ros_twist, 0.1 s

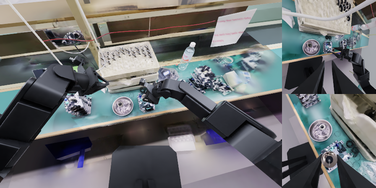R 505 3 118, 16 57 -80, 94 -35 -6, 38. L 478 178 282, 42 -50 -76, 19 -77 61, 18. Base. Camera 219 24 647, 50 1 -87, 0 -100 -1

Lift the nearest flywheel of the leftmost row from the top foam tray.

right_twist: {linear: {x: -0.034, y: 0.199, z: -0.065}, angular: {x: -0.28, y: -0.08, z: -0.52}}
right_gripper: {position: 0.028}
left_twist: {linear: {x: 0.091, y: 0.167, z: 0.123}, angular: {x: 0.82, y: -0.21, z: 0.03}}
left_gripper: {position: 0.019}
cmd_vel: {linear: {x: 0.000, y: 0.000}, angular: {z: 0.00}}
